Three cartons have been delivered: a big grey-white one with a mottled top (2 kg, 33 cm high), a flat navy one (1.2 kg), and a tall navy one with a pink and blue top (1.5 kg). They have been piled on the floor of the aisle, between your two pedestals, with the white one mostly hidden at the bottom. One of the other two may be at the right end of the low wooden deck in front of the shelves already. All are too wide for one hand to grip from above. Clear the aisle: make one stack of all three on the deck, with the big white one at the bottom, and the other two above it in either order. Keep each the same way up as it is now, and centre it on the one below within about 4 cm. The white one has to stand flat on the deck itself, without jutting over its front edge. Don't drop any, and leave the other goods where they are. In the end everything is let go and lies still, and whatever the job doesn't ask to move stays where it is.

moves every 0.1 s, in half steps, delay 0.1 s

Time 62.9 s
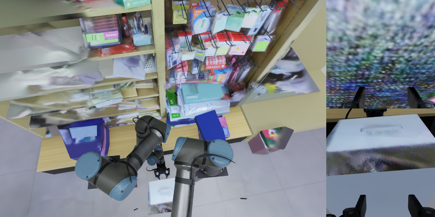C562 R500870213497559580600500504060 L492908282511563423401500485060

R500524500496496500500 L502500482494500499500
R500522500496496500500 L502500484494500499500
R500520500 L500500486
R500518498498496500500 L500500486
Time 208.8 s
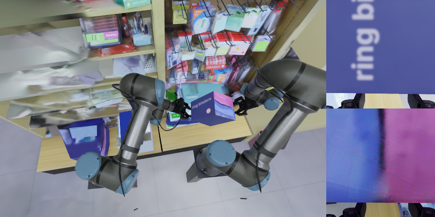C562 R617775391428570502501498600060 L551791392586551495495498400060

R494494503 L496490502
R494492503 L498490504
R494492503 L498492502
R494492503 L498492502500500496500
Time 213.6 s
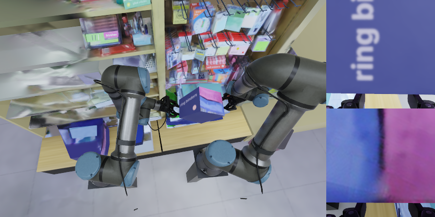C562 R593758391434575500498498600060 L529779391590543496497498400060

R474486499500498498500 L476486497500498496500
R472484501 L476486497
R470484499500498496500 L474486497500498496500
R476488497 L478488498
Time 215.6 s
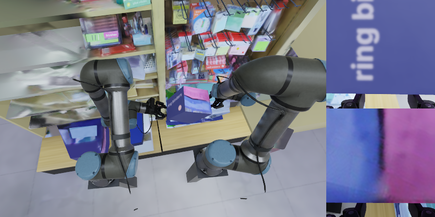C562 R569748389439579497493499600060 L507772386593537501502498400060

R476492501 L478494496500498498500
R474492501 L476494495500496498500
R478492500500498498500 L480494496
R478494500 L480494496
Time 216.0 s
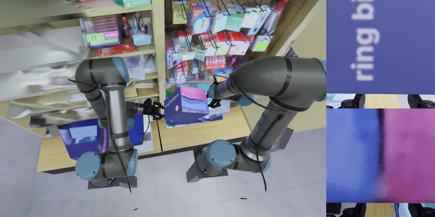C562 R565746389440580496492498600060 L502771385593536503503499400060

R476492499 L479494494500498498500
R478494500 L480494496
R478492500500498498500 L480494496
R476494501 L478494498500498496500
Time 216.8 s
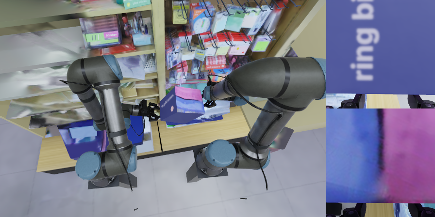C562 R557744389441581495490499599060 L495770383594534504505499400060

R468494500 L470496495
R468494500 L471496493500496496500
R468494498502498498500 L472496495
R468492498 L471496493
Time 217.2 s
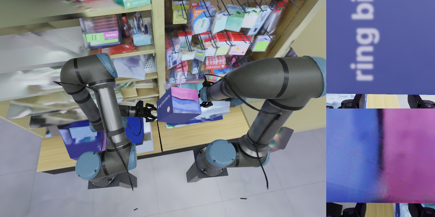C562 R551743388442581494488499599060 L490770382594533506507499400060

R468492498502498498500 L472496495500498498500
R468494498500498498500 L470496495
R468494498 L470498495500496498500
R480496500 L480498496
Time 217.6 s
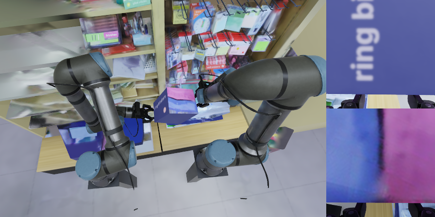C562 R545742388443582494487499599060 L485770381594532507508499400060

R480496500500498498500 L482498496
R476496499 L478498496500498498500
R478496500 L480498496
R478496500500498498500 L480498496
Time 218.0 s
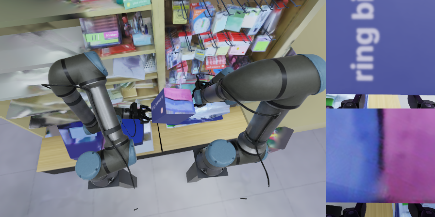C562 R541742388445583493486499599060 L481770380595532508509499400060

R476496499 L478498496500498498500
R476496499 L480498496
R476498499 L480500496
R474496499502498498500 L478500496500498498500
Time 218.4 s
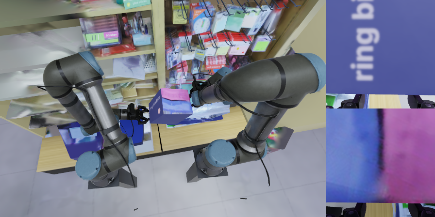C562 R537741387445583492485499599060 L477770379595531509510499401060

R476496499 L478500496
R476496499 L479498494
R474498499500498498500 L477500493500498498500
R474498499 L476500495
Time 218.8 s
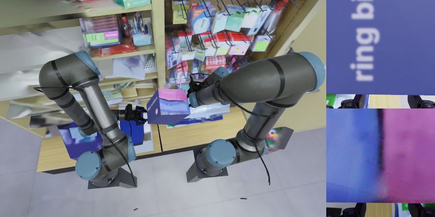C562 R533741387446584492484499599060 L473770378595530510511499401060

R474498499 L478500496500498496500
R472496499 L477500493
R472496499500498498500 L474500495
R472496499 L474502495
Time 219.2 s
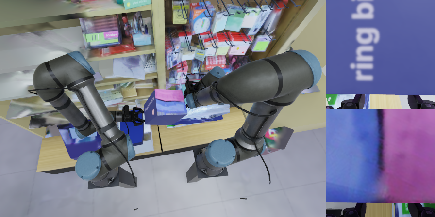C562 R528741386447584492483499599060 L469770377595528511512499401060

R470496501 L474502495500498498500
R468496500502498498500 L472502495
R470498499 L472502495500498496500
R470498497 L473504493
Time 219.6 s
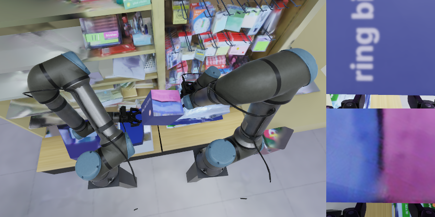C562 R523740386448585491482499598060 L464771376595527512513500401060

R468498498500498498500 L470504495
R478500500 L482502496500498498500
R478500500 L482502496
R474500497 L479502494
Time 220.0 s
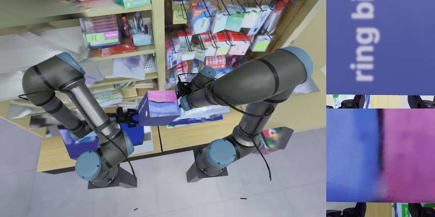C562 R518740385450586491481499598060 L459771375596526513513500401060

R466500496502498498500 L471504491498498496500
R474500499 L479504494
R476500499 L481504494
R472498499 L478504496
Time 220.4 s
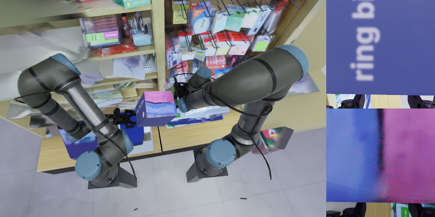C562 R513740385450586491480499598060 L455772374596525514514500401060

R466500498500500498500 L471504493500498496500
R472500499 L476504495
R472500499500498496500 L477504493
R470500499 L476506495
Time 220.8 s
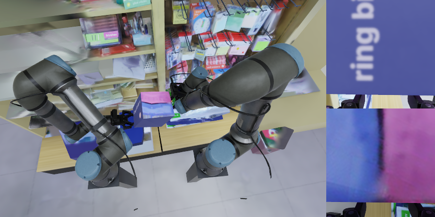C562 R508740384451587491480499598060 L450773373596523514515500401060

R466500498 L471506493498498496500
R468500498502500498500 L475504493
R468500498 L475504493
R468500498 L475506493
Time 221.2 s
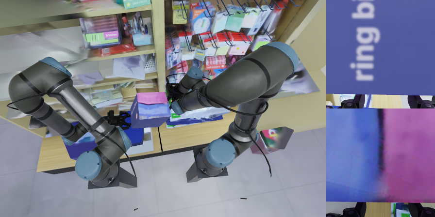C562 R503740383453588491479499598060 L445774372596522515516500401060

R466500496500498498500 L473506493500500496500
R466500496 L473506493
R466500498 L472506495500498496500
R468502498500500498500 L475506493
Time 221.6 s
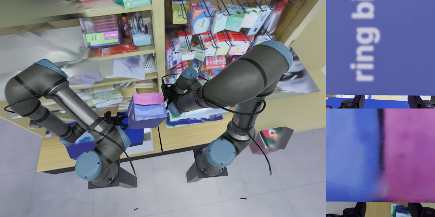C562 R497740382454588491478499598060 L440775371597521515515500401060

R466502498 L473506493500498496500
R466502496502500496500 L475506493
R466500498 L475506493501500494500
R466500498 L475506493
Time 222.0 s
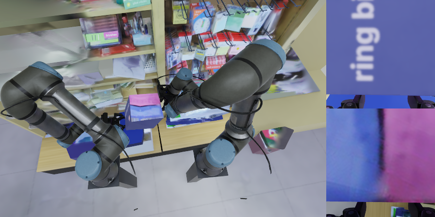C562 R491741381456589491478499598060 L435776370597520516516500401060

R466500498500498498500 L473506493
R466502498 L473506493498500496500
R466502498502500496500 L475506493
R466502496 L475506493
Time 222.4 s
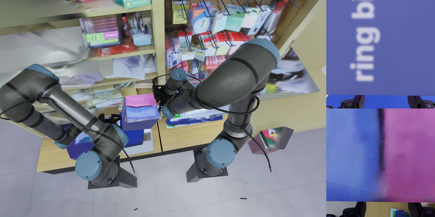C562 R485741381457590491478499597060 L430777369597518516516500401060

R466502496502500498500 L475506493500498496500
R466502498 L475506493
R478502500 L484504496
R480500500500500498500 L486504496
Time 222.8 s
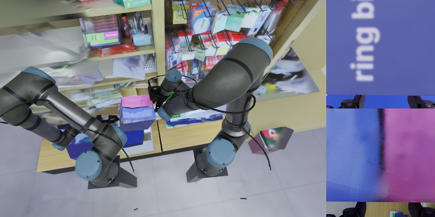C562 R480741380458590491478499597060 L425779369597516517517500401060

R480502500 L486504496498500496500
R474502497 L481506494
R478502498500500498500 L484504496
R480500500 L486502496
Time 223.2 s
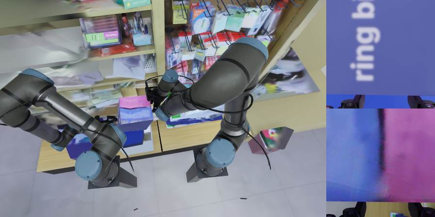C562 R476742379459591491478499597060 L421780368597515517517500401060

R482502500 L488502497500500496500
R484502498502500498500 L489502495
R484500498 L490504497
R484500500 L492502497
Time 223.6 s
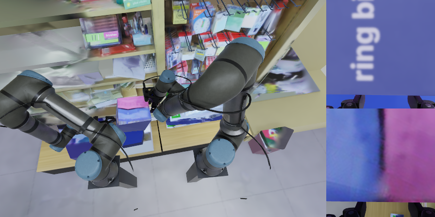C562 R473742378461592492478499597060 L419780368598514517517500401060

R486498500 L492502497
R486500500 L492500497
R490500501 L496500498
R490500503 L496500498
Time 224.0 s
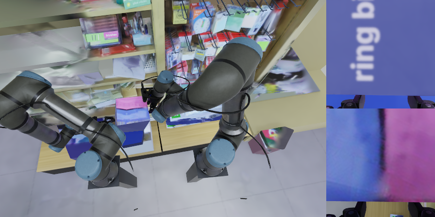C562 R471742378461592492478499597060 L417781367598514517517500401060

R490500501 L498500498
R490500501 L496500498
R490500501500500498500 L498500498500500496500
R492500501 L498500496
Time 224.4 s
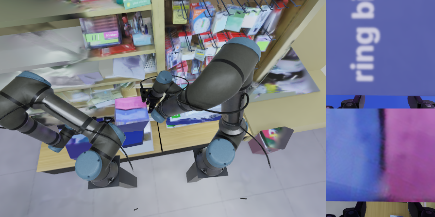C562 R470742378461592492478499597060 L416781367598514517517500401060

R492500501 L498500496
R492500501 L498500496
R492500501 L498500498
R492500501 L498500498
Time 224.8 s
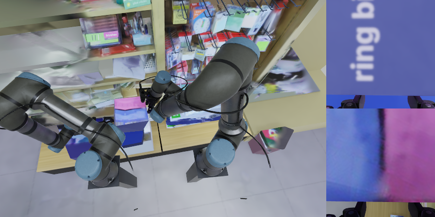C562 R469742378462592492478500597060 L415782367598513517517500401060

R492500503 L498500498
R492500503 L498500498
R492500501 L498500498
R492498501 L498500496
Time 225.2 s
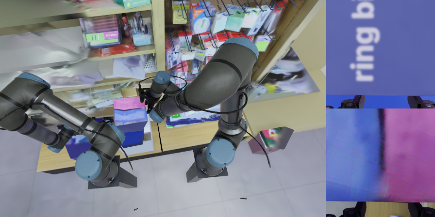C562 R468743378462592492478500597060 L414782367598513517517500401060

R492498501 L498500496
R494500503
R496500502
R498500502
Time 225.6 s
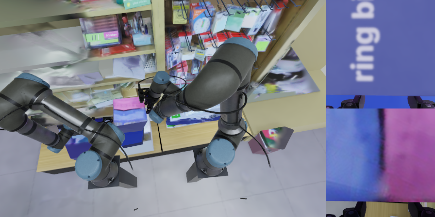C562 R467743377462592492478500597060 L414782367598513517517500401060

R498498502
R498498502
R498498504
R498498504
R498498504
R498498502
R496498502
R496498502
R498498502
R498498502
R496498502
R496500502502500498500 L502500498
R494500501 L502504498
R492502501502500496500 L500508498
R488502501500500496500 L500514500
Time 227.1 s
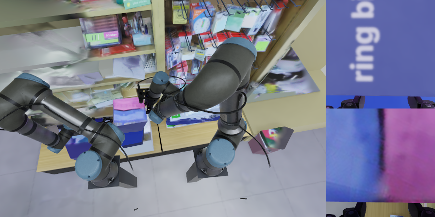C562 R467743377463593492478499597060 L414783367598513517517500401060

R488504501501500494500 L500516498500500498500
R486506498501500494500 L500520498
R486508498503500492500 L500522498
R484508498503500492500 L498524498
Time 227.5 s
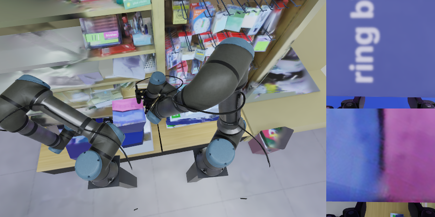C562 R465744377467594493478500597060 L414786367598512517517500401060

R484508498503500492500 L498522498
R490504501 L500514498
R490504501500500496500 L500514498
R490504501500500496500 L500514498
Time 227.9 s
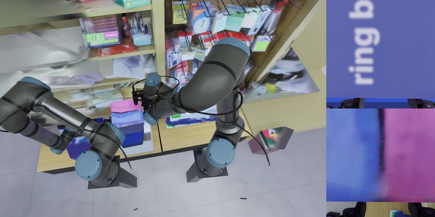C562 R463745376471595494478500597060 L413789366598512517517500401060

R490504501 L500514498
R492504501502500496500 L500510498
R492504501502500496500 L500510498
R492504499 L500512500
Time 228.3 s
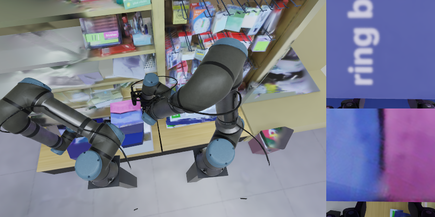C562 R462746376473596494478500597060 L413792366598512517517500401060

R492504499500500496500 L500510500
R494504499 L500508500
R494504501500500496500 L500508500
R496502502 L500508500
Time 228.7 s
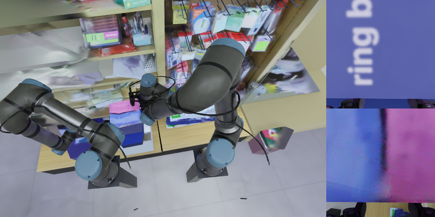C562 R460746376475597494477500597060 L413793366598512517517500401060

R496502502500500496500 L500508500
R496502502 L500508498
R496504502502500496500 L500508498
R496504502502500496500 L500508500
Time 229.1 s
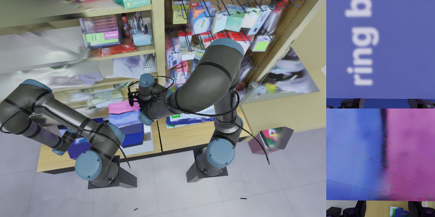C562 R460746376477597494477500597060 L413795366598512517517500401060

R496502502 L500508500
L500506500
R498502502500500498500 L500504500
R496502502 L500504500
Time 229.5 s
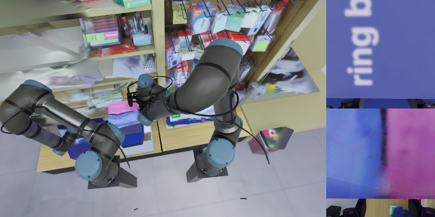C562 R459746376478597495477500597060 L413796366598512517517500401060

R496502502500500496500 L500506500
R496502500 L500506500
L500506500
R498502500500500498500 L500504500
